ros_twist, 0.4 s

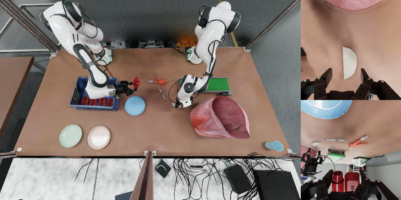R 448 -123 232, -41 77 -49, -88 -48 -2, 64. L 545 263 62, -1 0 -100, 91 -42 -1, 68. Camera 869 24 1056, -34 -1 -94, 0 100 -2

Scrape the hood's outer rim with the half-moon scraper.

right_twist: {linear: {x: 0.000, y: 0.000, z: 0.000}, angular: {x: 0.00, y: 0.00, z: 0.00}}
right_gripper: {position: 0.024}
left_twist: {linear: {x: -0.001, y: 0.000, z: -0.058}, angular: {x: 0.00, y: 0.00, z: 0.02}}
left_gripper: {position: 0.068}
